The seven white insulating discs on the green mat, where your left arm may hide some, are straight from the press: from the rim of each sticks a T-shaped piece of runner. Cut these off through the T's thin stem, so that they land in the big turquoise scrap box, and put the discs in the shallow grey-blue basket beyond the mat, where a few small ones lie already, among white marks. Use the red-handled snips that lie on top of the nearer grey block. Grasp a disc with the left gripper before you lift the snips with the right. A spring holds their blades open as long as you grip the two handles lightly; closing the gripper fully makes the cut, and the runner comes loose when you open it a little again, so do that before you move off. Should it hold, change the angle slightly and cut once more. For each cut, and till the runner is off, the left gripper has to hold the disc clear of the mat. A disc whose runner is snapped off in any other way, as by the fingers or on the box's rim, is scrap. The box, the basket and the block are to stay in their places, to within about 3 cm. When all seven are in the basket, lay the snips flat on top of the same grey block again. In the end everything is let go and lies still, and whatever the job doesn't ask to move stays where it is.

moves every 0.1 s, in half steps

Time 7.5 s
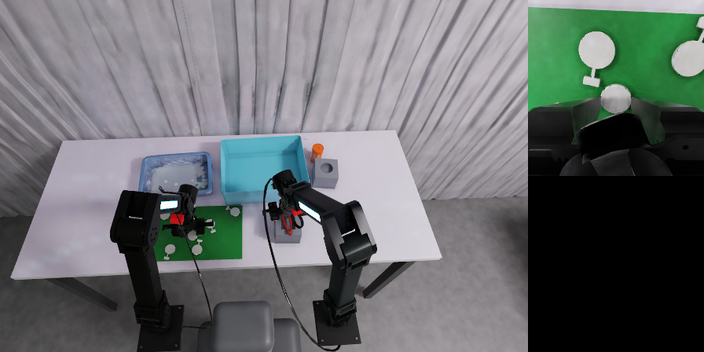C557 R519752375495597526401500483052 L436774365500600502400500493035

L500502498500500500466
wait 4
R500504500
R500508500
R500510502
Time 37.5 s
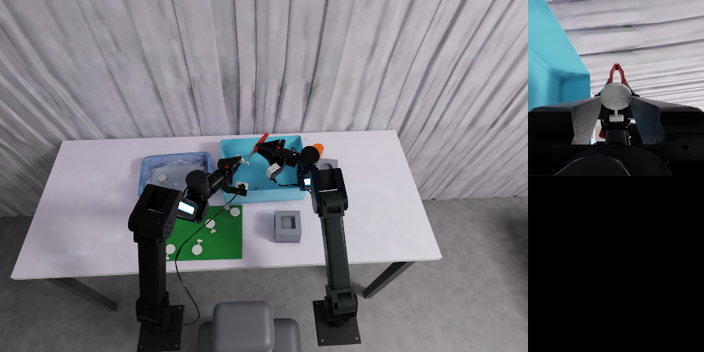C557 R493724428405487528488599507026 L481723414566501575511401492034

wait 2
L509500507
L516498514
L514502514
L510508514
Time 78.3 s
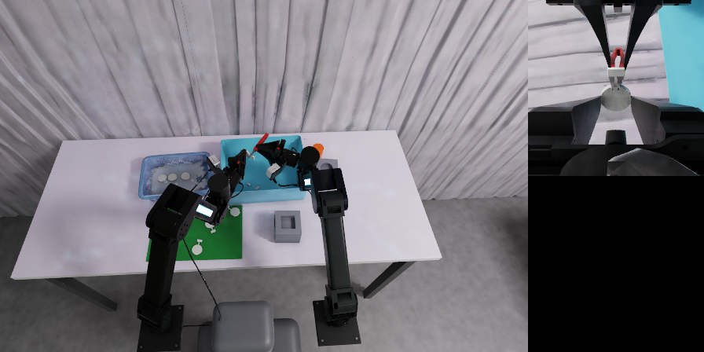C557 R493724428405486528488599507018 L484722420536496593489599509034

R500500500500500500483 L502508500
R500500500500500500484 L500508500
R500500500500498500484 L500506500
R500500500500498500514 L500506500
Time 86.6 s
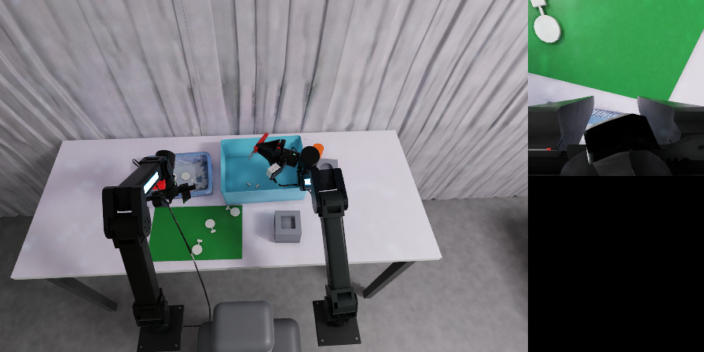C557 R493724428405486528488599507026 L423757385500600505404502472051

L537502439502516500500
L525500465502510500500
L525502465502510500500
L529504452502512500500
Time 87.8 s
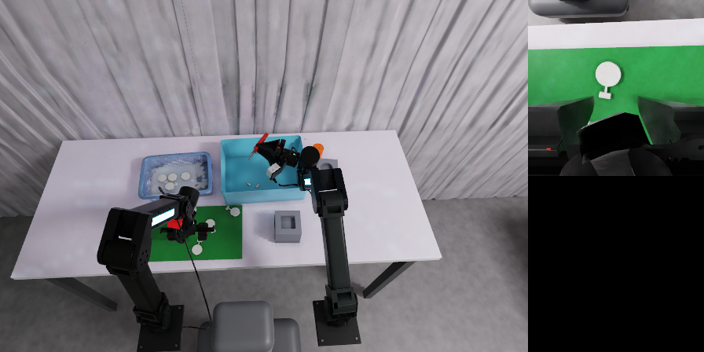C557 R493724428405486528488599507026 L440763355500600501400500500051

L517514480502512500500
L510516489502512500500
L505518495502512500500
L505520497502512500500
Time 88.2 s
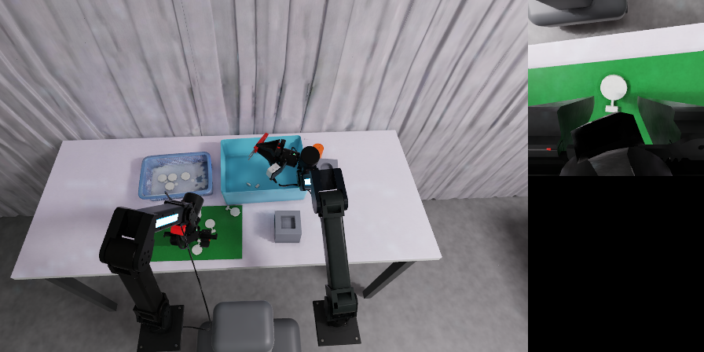C557 R493724428405486528488599507026 L441767352500600501400500508051

L504516499502510500500
L502514498502508500500
L502512498500508500500
L502512498500508500500
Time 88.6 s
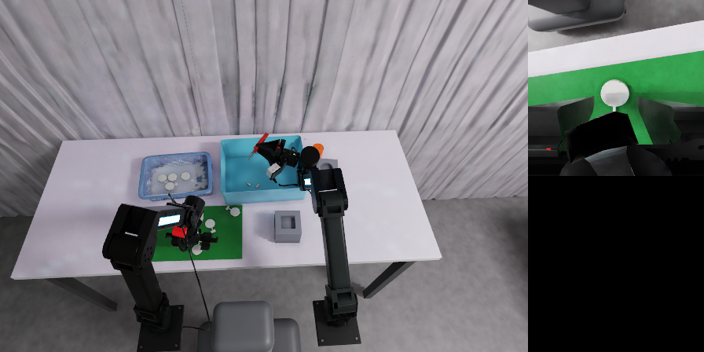C557 R493724428405486528488599507026 L442770351500600500401500513051

L504512499502508500500
L502506500502506500500
hold
hold
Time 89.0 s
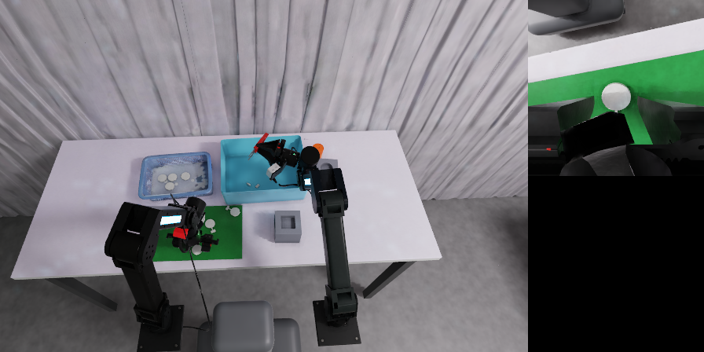C557 R493724428405486528488599507026 L442772351500600500401500516051

hold
L499498504
L501498508
L501498506
hold
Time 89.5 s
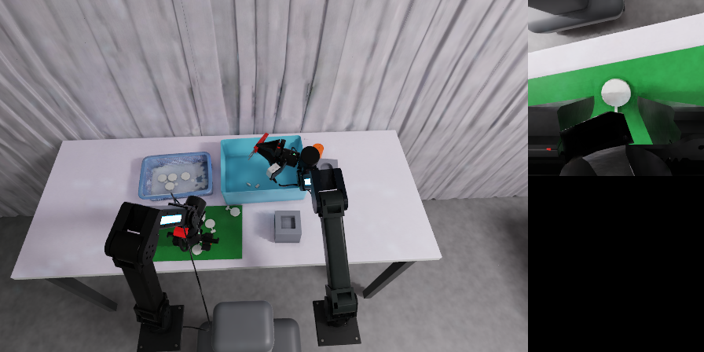C557 R493724428405486528488599507026 L442771352500600501401500516051

hold
hold
L499500494500498500500
L499500490
L501500494
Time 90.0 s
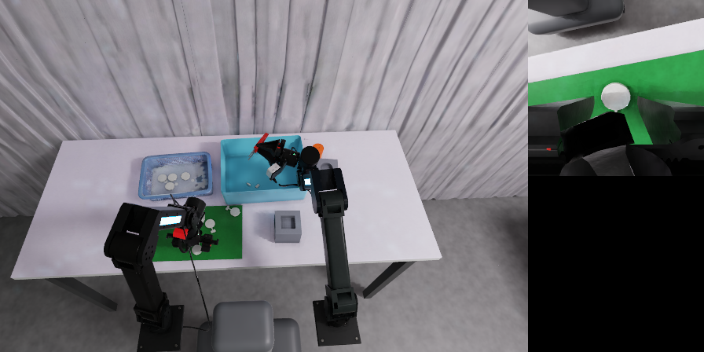C557 R493724428405486528488599507026 L442772351500600500401500515051

hold
hold
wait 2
L499500504
L499500508
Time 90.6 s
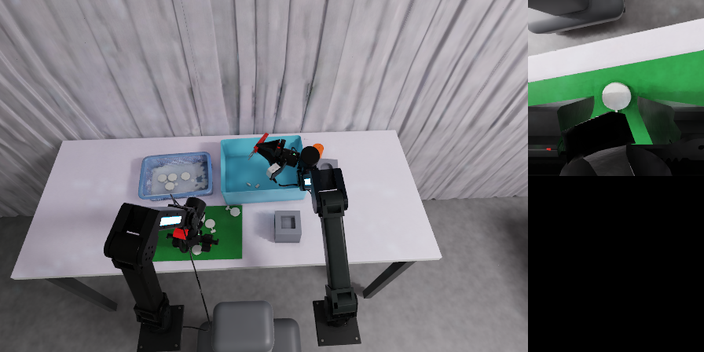C557 R493724428405486528488599507026 L442771351500600501401500515051

L499500508
hold
hold
hold
L498506500
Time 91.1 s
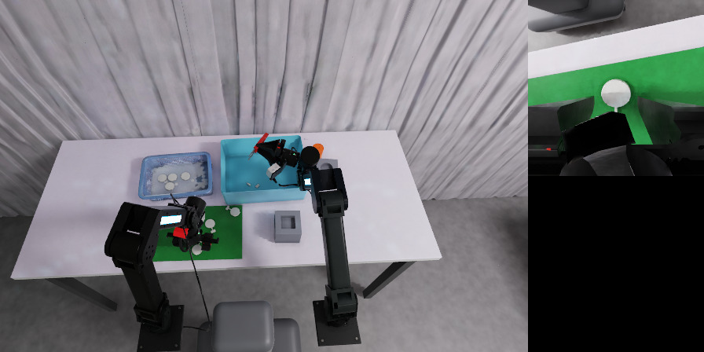C557 R493724428405486528488599507026 L442772352500600501401500515051

L498512500
L500514500
L500516500
L500514502
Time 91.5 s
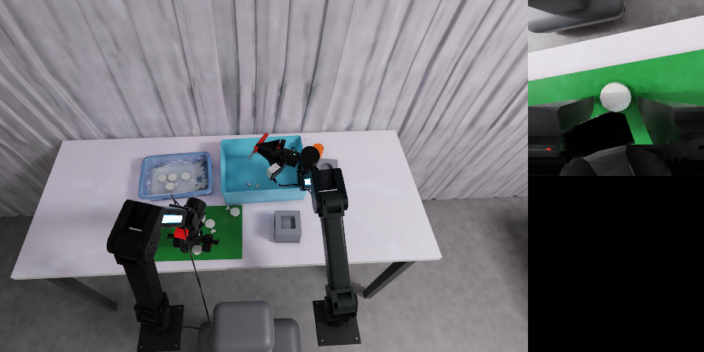C557 R493724428405486528488599507026 L442774352500600501401500515051

L500508502
L500504502
L500504502500502500460
L500504502500502500460
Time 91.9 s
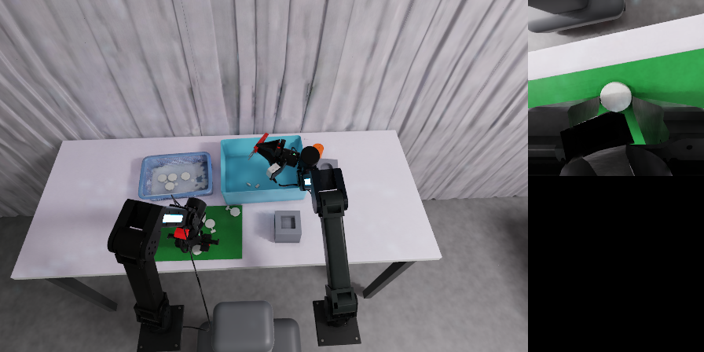C557 R493724428405486528488599507026 L442774352500600501401500515036

L500504500500500500461
L500504498500500500466
L500504498500500500466
L500504500500500500466
L500504500
L500504498
L500504498
L500504498
L500504498
L500504498
L500504498
L500504498
L500482500502502500490
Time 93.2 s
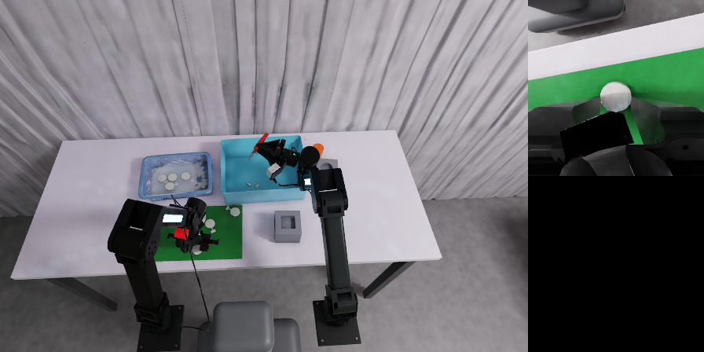C557 R493724428405486528488599507026 L442774352500600501401500515034

L502458502502504498490
L508438511510518497490
L514430518519528497490
L517440523523536497490
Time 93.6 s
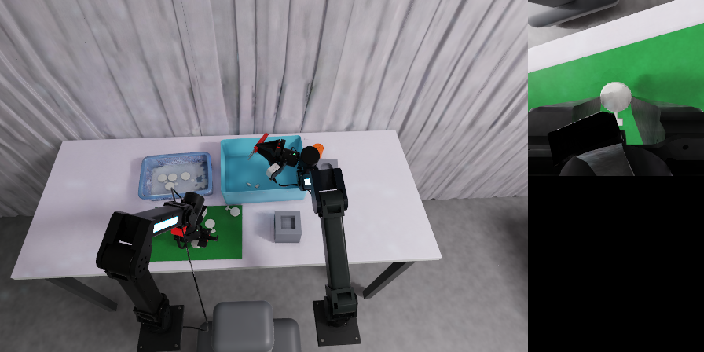C557 R493724428405486528488599507026 L443763355502599510404500526034

L519452525525538498490
L519460525527538498490
L520460529529538498490
L522458531530538500490
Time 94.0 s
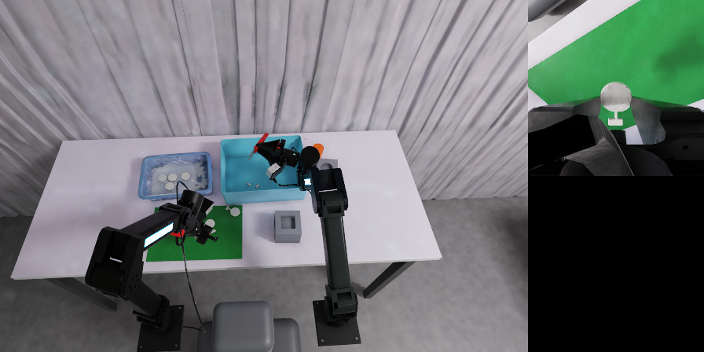C557 R493724428405486528488599507026 L446755360507596526412494547034

L522458531530538500490
L521458533530538502490
L523458534530536502490
L525460534532536503490
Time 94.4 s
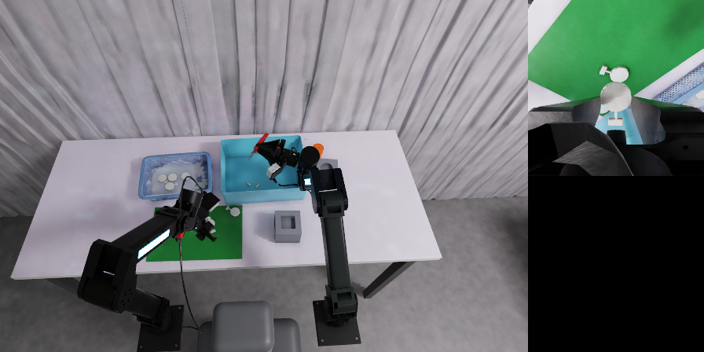C557 R493724428405486528488599507026 L449748365512590541425482563034

L525462534534536503490
L527462534534536505490
L529460537534536505490
L529462537536534505490
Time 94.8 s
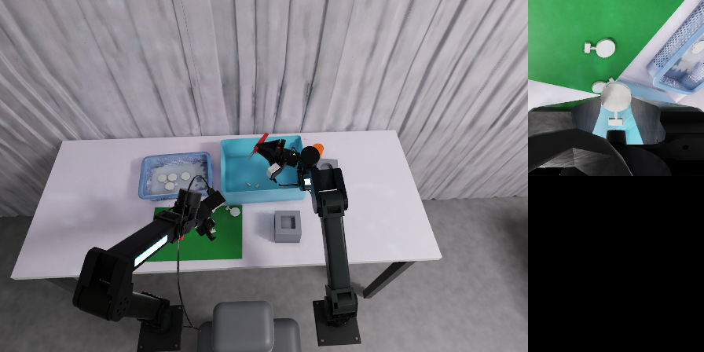C557 R493724428405486528488599507026 L453743371518582555440465572034

L529464537536534505490
L531464537537534507490
L531462539537532507490
L531462539539532510490
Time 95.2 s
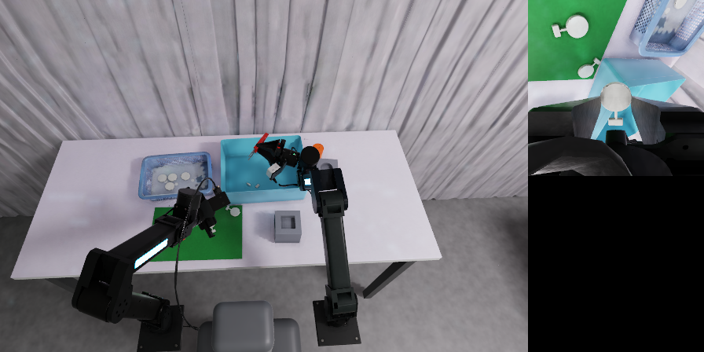C557 R493724428405486528488599507026 L456738377525570567457446573034

L531464539539530510490
L533466537539530510490
L533466537541528510490
L533466537543528510490
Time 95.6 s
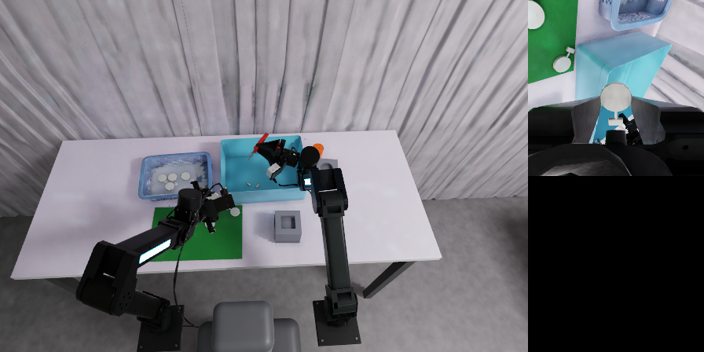C557 R493724428405486528488599507026 L461734383531556576474428564034

L533466539543526510490
L533466539543524510490
L531466537543524510490
L531466535545524513490
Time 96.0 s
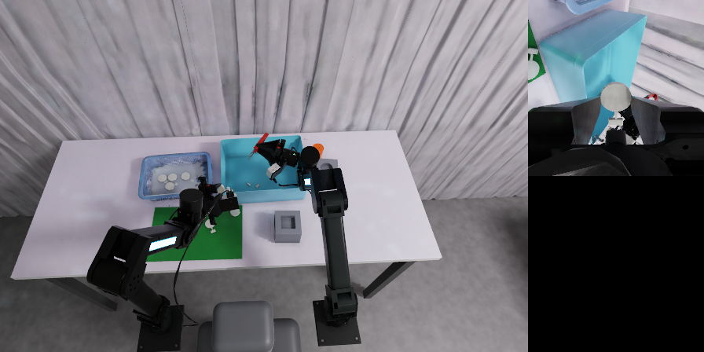C557 R493724428405486528488599507026 L465731390539540583489413547034

L531466537545522513490
L529466537547520513490
L529464537547518511490
L533462539547516511490
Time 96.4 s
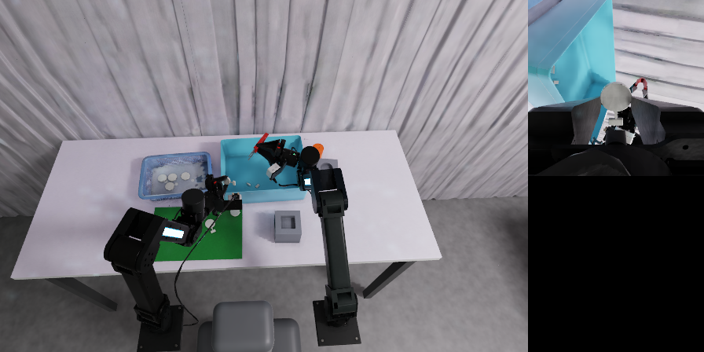C557 R493724428405486528488599507026 L470728397545522586502403524034

L534464541547516513490
L536468544543514512490
L534472541535512509490
L529478535527508506490
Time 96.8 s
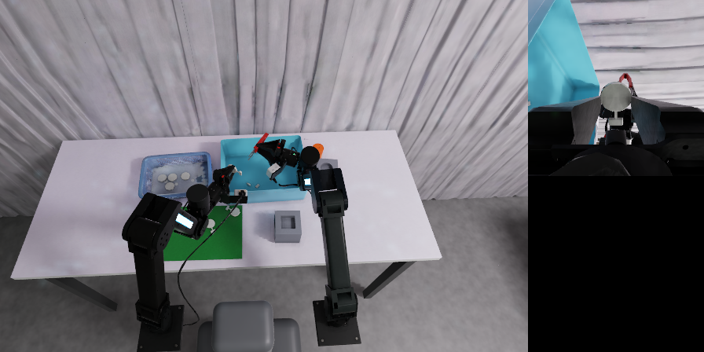C557 R493724428405486528488599507026 L475725406550506587510401501034

L523484522518506503490
L520488517510506501490
L518490517506504501490
L516496514
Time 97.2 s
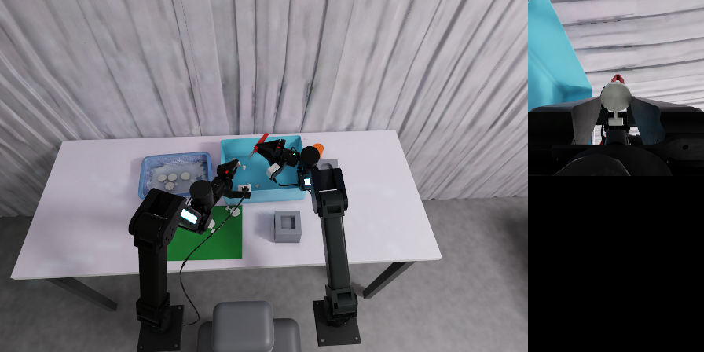C557 R493724428405486528488599507026 L478723410551501586512401494034

L514502512
L512500512502502500490
L512500512
L512500512
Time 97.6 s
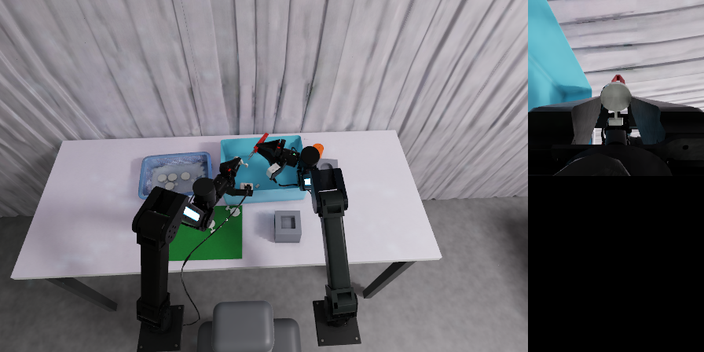C557 R493724428405486528488599507026 L480723413552500586512401493034

L511498508
L508500503
L504500501
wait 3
L511500510
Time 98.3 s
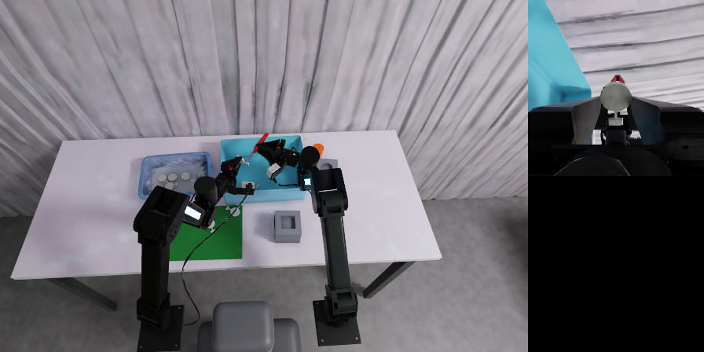C557 R493724428405486528488599507026 L481723414552500585512401492034

L520500515
L514500512
L508500511
L508502513
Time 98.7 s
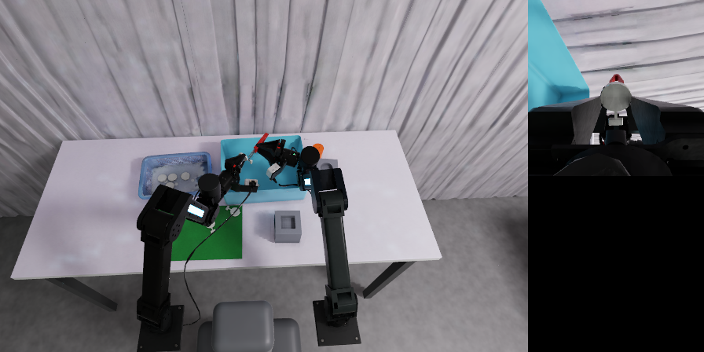C557 R493724428405486528488599507026 L484723416552500585512401492034

L508502515
L506502511
L506500511
L508502511
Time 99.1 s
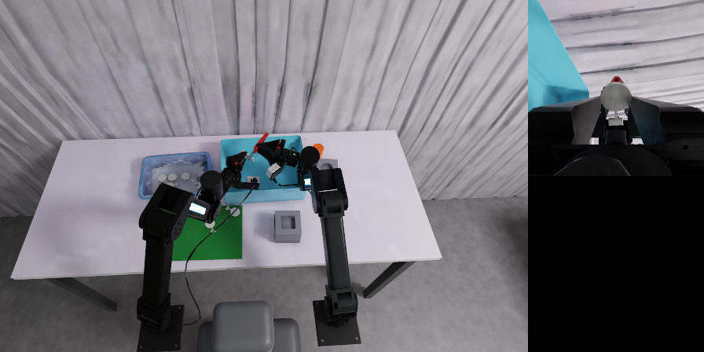C557 R493724428405486528488599507026 L485723419552500585512401492034

L506502511
L503502505
hold
R500500500500500500474
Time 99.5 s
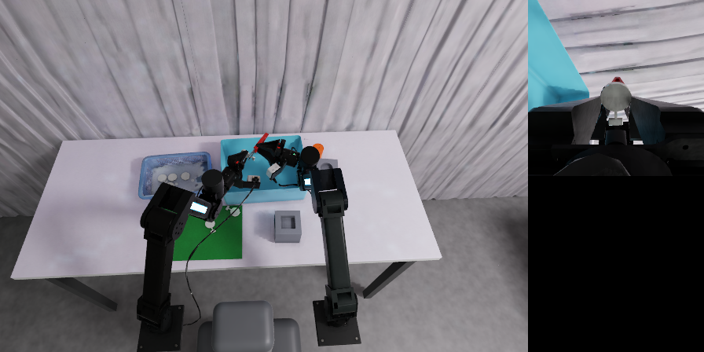C557 R493724428405486528488599507022 L486723420552500585512401492034

R500500500500500500474
R500500500500500500483
R500500500500500500484
R500500500500500500484
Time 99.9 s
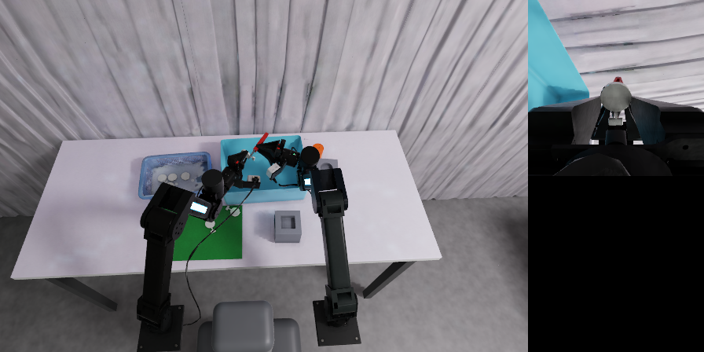C557 R493724428405486528488599507017 L486723420552500585512401493034

R500500500500500500514
hold
R500500500500500500496
R500500500500500500487
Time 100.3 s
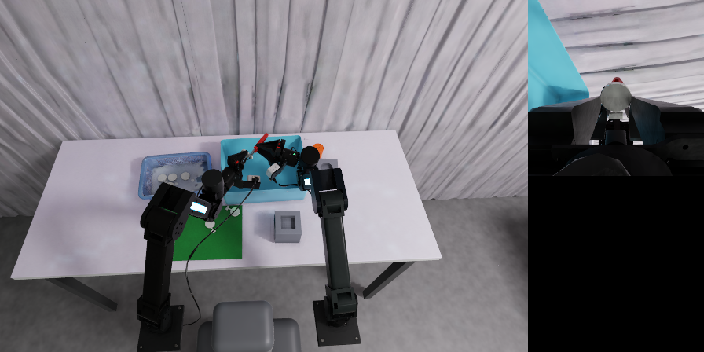C557 R493724428405486528488599507023 L486723420552500585512401493034

R500500500500500500491
hold
hold
hold
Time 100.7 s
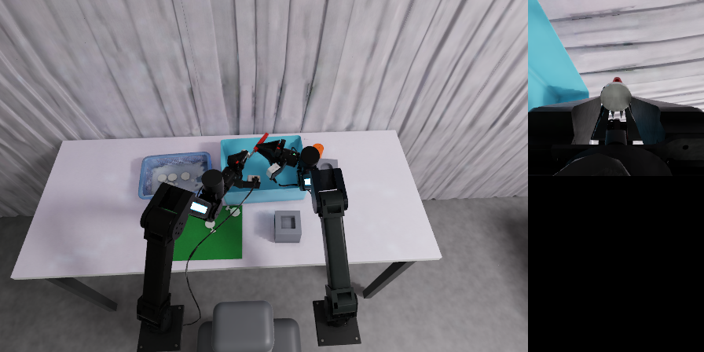C557 R493724428405486528488599507020 L486723420552500585512401493034

hold
hold
hold
hold
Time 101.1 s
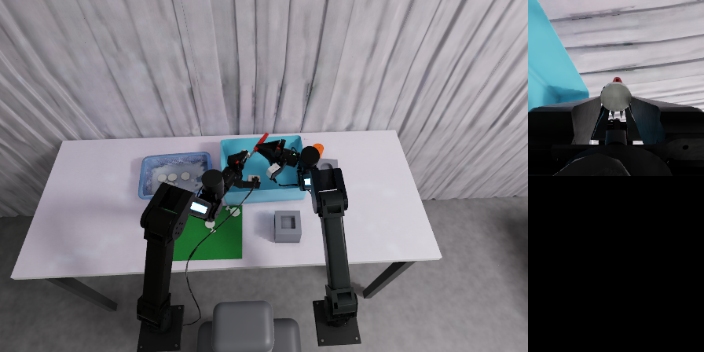C557 R493724428405486528488599507020 L486723420552500585512401493034

R500500500500500500506 L490500482
R500500500500500500506 L481500465
L459498462497498506490
L440496467496496512490
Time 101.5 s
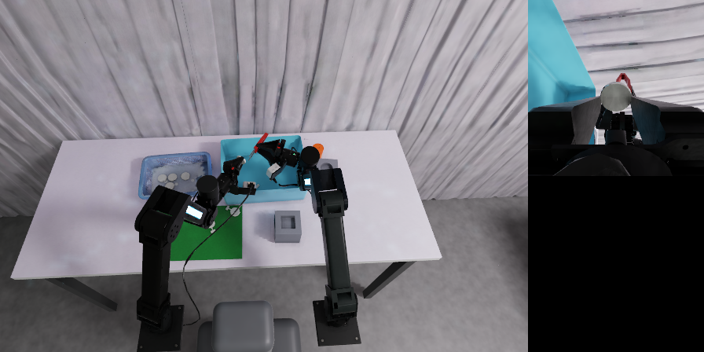C557 R493724428405486528488599507026 L480725414551504586514401496034

L452498481496494512490
L452508497489494519490
L441516506482492526490
L447514506485492522490
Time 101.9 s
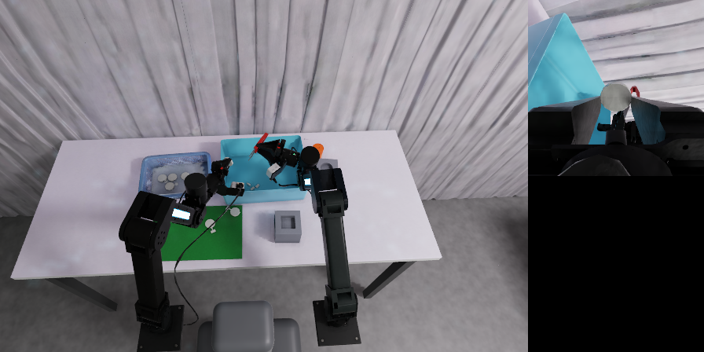C557 R493724428405486528488599507026 L469726413545516588525403505034

L447520506482492524490
L440520507478492527490
L448514509483494522490
L444518508481494521490
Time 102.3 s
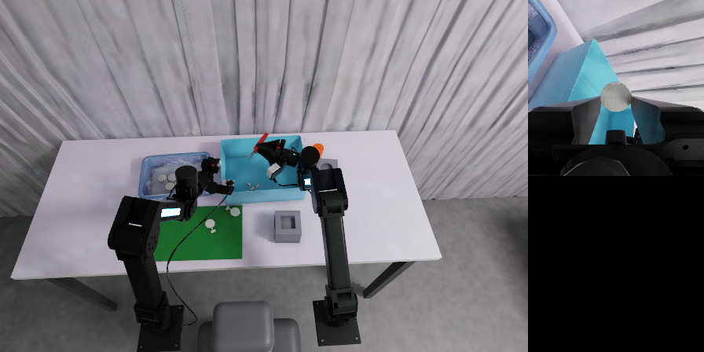C557 R493724428405486528488599507026 L459730414537533587537409518034

L438522507476494525490
L445514506483494522490
L445516504481496521490
L439520505474496523490
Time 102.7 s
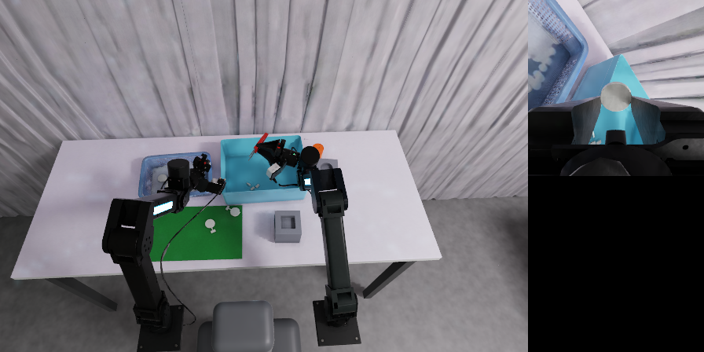C557 R493724428405486528488599507026 L448733416529549582548418532034

L445514504479496519490
L445520502477496519490
L439526503471498522490
L449522503477498517490
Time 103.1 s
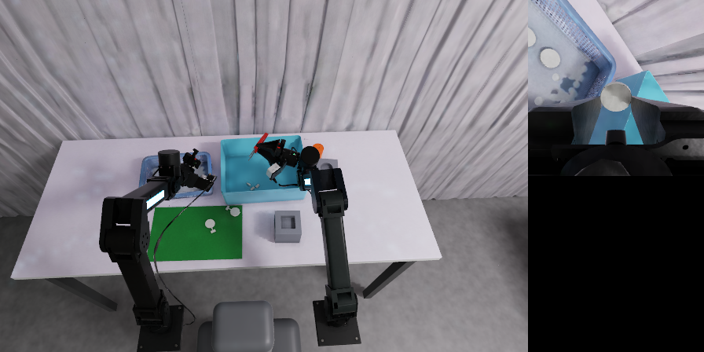C557 R493724428405486528488599507026 L437736418519563575555430545034

L450530499473498518490
L445538502467500519490
L458526500476500515490
L458536496472500514490
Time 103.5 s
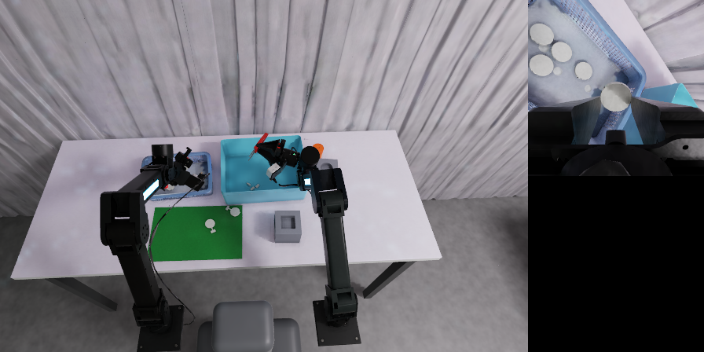C557 R493724428405486528488599507026 L428742419511577563560444557034

L456542500465500515490
L454556499457500516490
L452566493453500515490
L467570489454502511490
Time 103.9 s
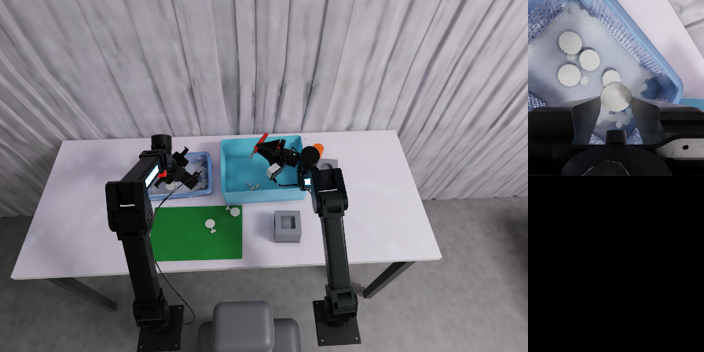C557 R493724428405486528488599507026 L420752421503590543564465569034

L478564487460502508490
L486550486467502505490
L492540489473502502490
L496534489480502501490
